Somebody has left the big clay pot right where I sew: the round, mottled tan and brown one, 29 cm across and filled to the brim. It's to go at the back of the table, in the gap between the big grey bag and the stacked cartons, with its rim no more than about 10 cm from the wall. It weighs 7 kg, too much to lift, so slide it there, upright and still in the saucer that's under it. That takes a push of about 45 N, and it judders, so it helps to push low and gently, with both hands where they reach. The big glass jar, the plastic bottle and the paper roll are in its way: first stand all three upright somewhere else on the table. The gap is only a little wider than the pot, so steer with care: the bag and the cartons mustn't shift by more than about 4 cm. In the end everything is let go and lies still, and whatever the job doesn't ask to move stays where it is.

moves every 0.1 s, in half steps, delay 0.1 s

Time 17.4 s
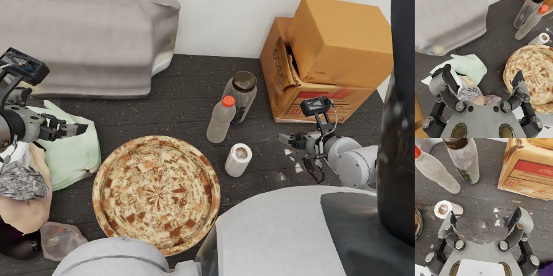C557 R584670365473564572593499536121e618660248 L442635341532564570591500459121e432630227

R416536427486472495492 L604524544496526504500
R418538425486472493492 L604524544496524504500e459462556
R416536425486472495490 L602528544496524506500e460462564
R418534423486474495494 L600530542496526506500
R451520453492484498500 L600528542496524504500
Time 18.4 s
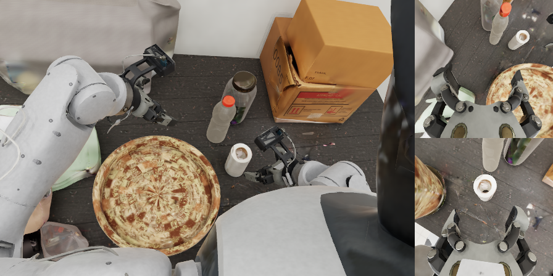C557 R559680342459575553580501560109e619658242 L492650363551572547567502426116e429628264

L602530544496524502495
L602530544496522504500
L601530546496522504495
L602532544496524504500e567492584
L561518526498514502500e537488550
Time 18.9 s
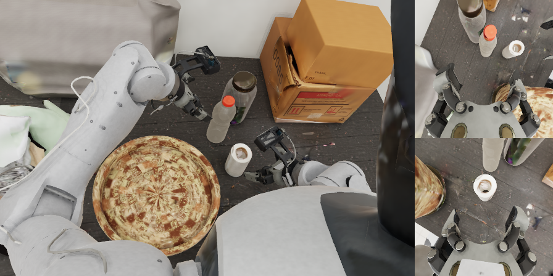C557 R559680342459574553580501561109e620658243 L517658375557575533550501413110e444633285

L519504509
hold
hold
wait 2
R491520514 L518520507
R482538527 L533540516
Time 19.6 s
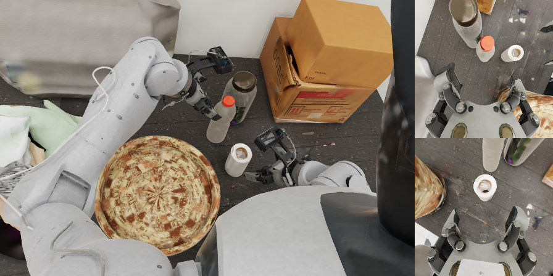C557 R559681343459574553580501561109e620658243 L522660377557576531547501412109e449632291

R474558537 L551558517
R469564542 L557566521
R470562540 L555562519
R474554537 L551556517
R476544529 L541546516
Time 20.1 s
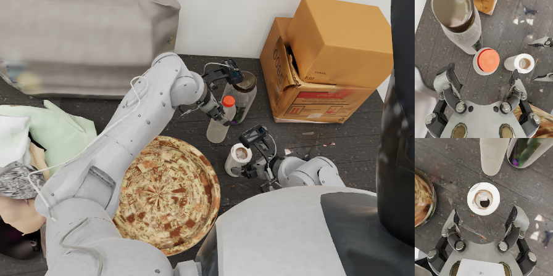C557 R552694352459574553580501560109e616660250 L534675383557576531547501412109e459635294

R480538525 L535540512
R487522513498500500460 L518520507498500500460
R494508504498500500460 L508506500498500500460
R498502500500500500460 L502498500500500500460
R498502498500500500460 L502500500500500500460
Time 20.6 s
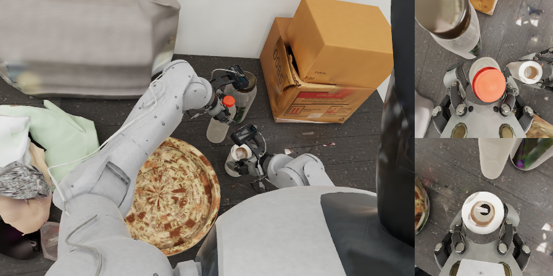C557 R549699357459574553580501560071e613661254 L539681385557576531547500412072e464635296

R500504498498500500460 L502500500500500500460
R500504498498500500460 L502500500500500500460
R500502498500500500460 L502500500500500500460
R500502500500500500460 L500500500500500500460
R500490500 L500488500
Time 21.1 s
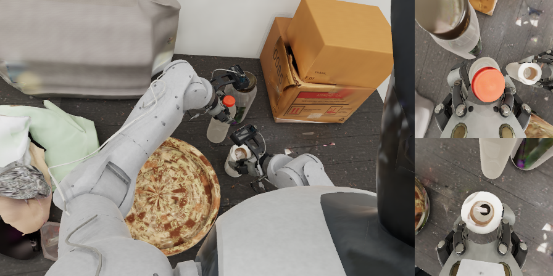C557 R549700356459574553580501560062e613661254 L539681385557576531547500412064e464635296

R500478500 L500478500
R500464502 L500464502
R500454504 L498458504
R500468506 L498470504
R498484506 L498486504
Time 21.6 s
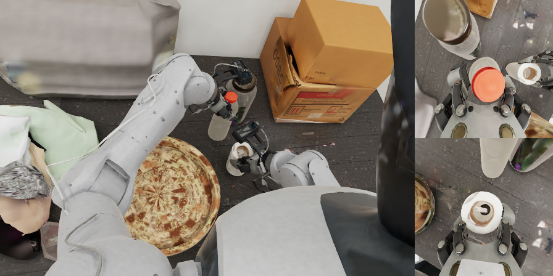C557 R549694356459575552579501561062e612661254 L540675385557576530546500411064e464634297

R500496504 L496498502
R500496502 L496498502
R500496502 L496498502
R500496502 L496498502
R500496502
hold
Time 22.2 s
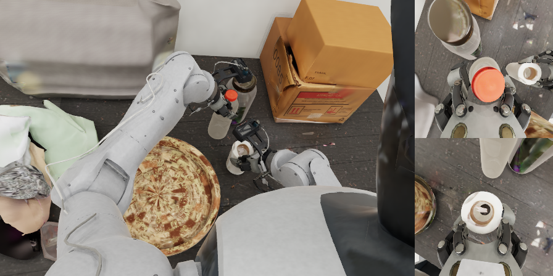C557 R549694356459575552580501561062e613661254 L539674385557576530547500412064e463634297

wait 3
R530500494 L474500500500498500490
R559500485 L446498501500494500490
R593504478500504498490 L418500503500490500490
R608506472 L408502501500490500490
R614508469498504496490 L400502500500490500490
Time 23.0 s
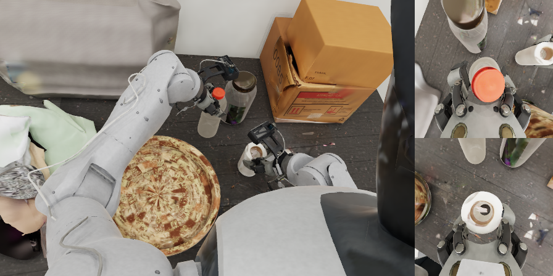C557 R561692354458574553580502560062e619659249 L528674385556576533550500414064e457634294

R616508469498504496490 L400500500500488500490
R614506469 L400500502500488500490
R616506469500504496490 L400502502500490500490
R616506469 L400502502500492502490e467494474
R614506467498504498490 L398502502500492502490e469492474
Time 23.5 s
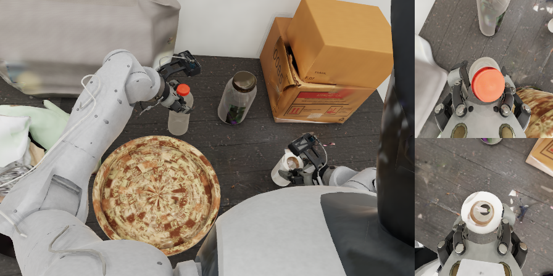C557 R588692347460574555582502557062e633651236 L503674385553576538557500418064e445632286

R616506469 L398502502498490500490
R616506469 L398502502498488500490
R616510469496504496490 L406506500500488500490
R612510469496506496490 L416510501500490500490
R580524477 L440524500498494500490
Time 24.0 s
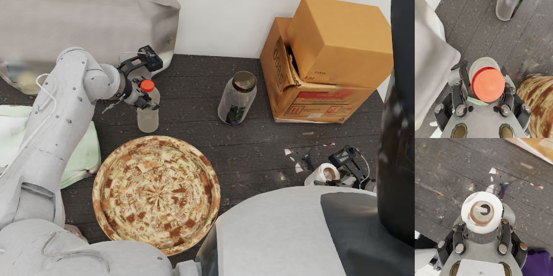C557 R615692341462574555583501556062e642642227 L479674386550576542563500423064e438629281

R551538485 L462532500
R523540491 L484532499e492494498
R508534494 L494530500e492492500
R498518496500500500540 L498518498500500502540
R498508498500500502540 L498510498500498502540
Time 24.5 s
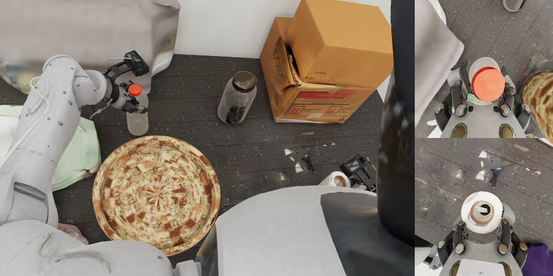C557 R625699338464575556584501554064e643640225 L472680386550575543565500424066e436628280

R498504498500500502540 L500504498500500502539
R500504498498500500521 L500504498498500502520
R500502498498500500507 L500502500498500500506
hold
hold
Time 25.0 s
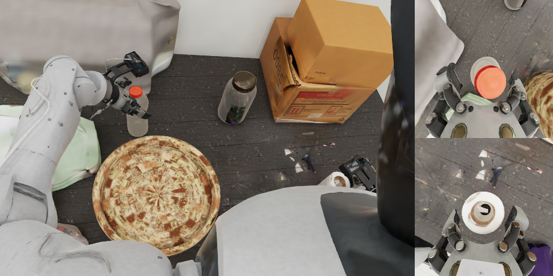C557 R624699338463575555584501554107e642640224 L472680386549576543565500424108e435628280

hold
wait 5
R511474485 L483478485
R520448467 L466456470
R531422456 L442434461
R531412450 L437424452
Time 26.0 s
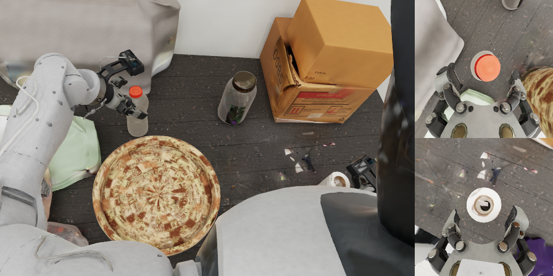C557 R626692334462574555584502554107e643637221 L469675382550576542565499424108e432625276

R495414482500508496500 L427438444504496500494
R459422516500514496500 L422456437504492498494
R425426544502512500500 L416490427504488494484e449440407
R416436557502512500500 L414508425507484490487e456434403
R408446565502508500500 L411524419502482492480
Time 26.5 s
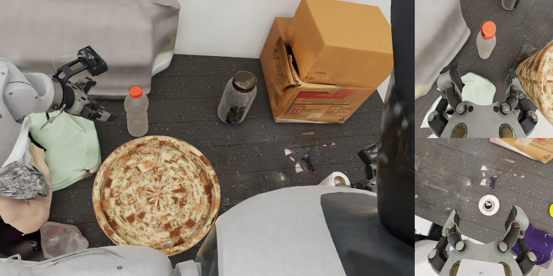C557 R620674335470576557589502545107e645635221 L451663367551571549570499428095e419612259

R406454569502504500500 L413524421502482492486
R406458573504504500500 L419524415502482492479
R407462575504504500500e534522642 L425528409503482490485
R407466575502504500500e523512654 L446534397501484490477
R413470575502506496500 L455540381499482490484e515358551
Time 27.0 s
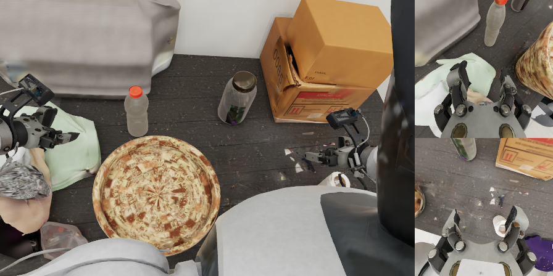C557 R598665352474577559593503537107e650644250 L432666350549561562581495441064e413585246

R411468577504506498500 L472542362499480490478e516406529
R405468577504506500500e454508641 L494534367499480490486
R403470578502508502500e448496637 L527522385501484486482
R407472579502506500500 L540520392503484488489
R405472577502506500500 L554518399503484488485
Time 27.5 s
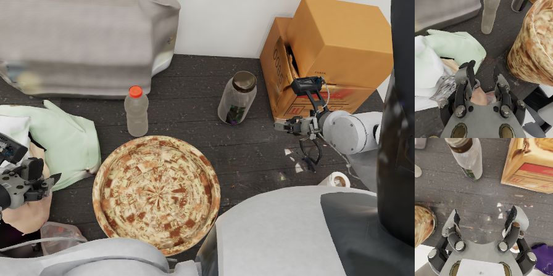C557 R578660370481577561596501529107e642646284 L430673321544553572589488455034e415566252

R403474574502506502500 L564518400501486488490
R401476574502506502500e424468598 L570522406503486488485
R406476573500506502500e423460590 L573526410503484486489
R443480547 L579538421503482484486
R475488517 L578548431505480482491
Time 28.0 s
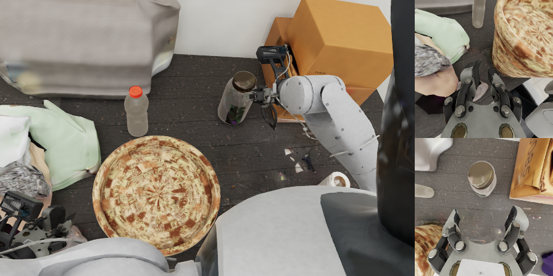C557 R557656387484577562597501523107e624642306 L445678299538546580593482467011e414572249

R496498502 L569552454507476478492
Re510488509 L556554471509472479500
Re511484511 L543556493511470481500
R502496504 L540562502509470479500
L533568518511470479500
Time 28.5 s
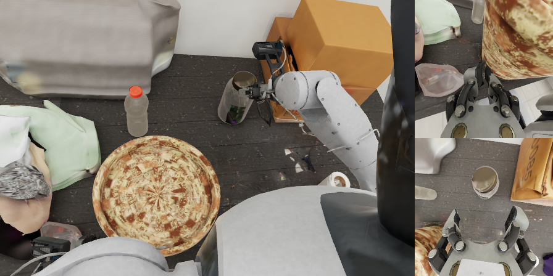C557 R555655388484577562597501523107e623639308 L460692291525534591594467487000e415597237

L530570532511470479500
L517540525507482488500
Re510488509 L505510512504494498500
Re510490507 L496498506
R504500502 L498498504
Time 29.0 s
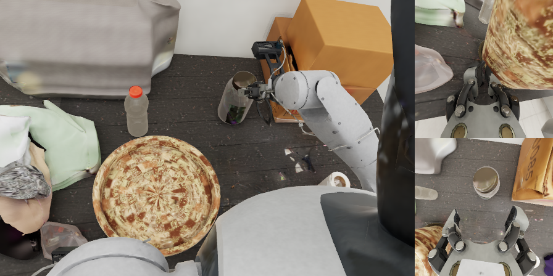C557 R555655388484577562597502523107e624639309 L465703294514527595590457499000e422615230

L498496504
L498496504
hold
hold
hold
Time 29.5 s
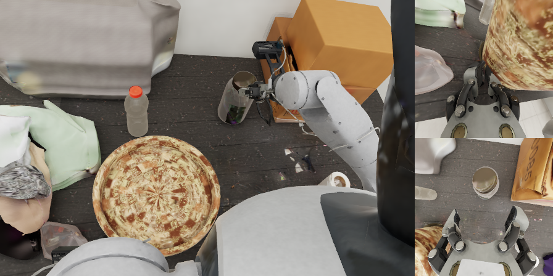C557 R555655388484577562597502523107e624638309 L465702295513527595591458499000e422615230

hold
R495514522
R489530543
R484546559
R480550567
R480548563
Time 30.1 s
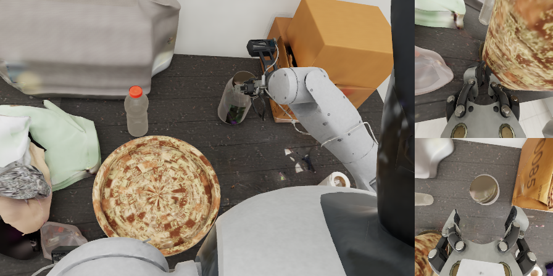C557 R553662398484576562597501523107e620638310 L465702295513527595591458499000e422615230

R481542557
R483534547
R486530539
R489514521500500500460
R494504506500500500460
